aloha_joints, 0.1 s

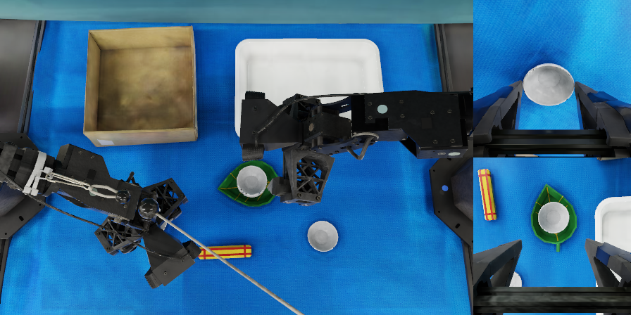R joints -2 -3 20 1 49 0, 10 -53 167, 1 40 -92, 100 -4 -1, 68. L joints -12 6 36 0 49 40, -65 161 31, 0 1 -100, -62 79 1, 55. Camera -167 5 798, 28 0 -96, 2 -100 0
[-0.212, 0.097, 0.634, -0.005, 0.848, 0.701, 0.79, -0.032, -0.046, 0.350, 0.021, 0.863, -0.006, 0.97]

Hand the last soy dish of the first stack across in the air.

[-0.209, 0.037, 0.590, -0.004, 0.942, 0.744, 0.21, -0.021, -0.162, 0.501, 0.024, 0.629, -0.008, 0.96]
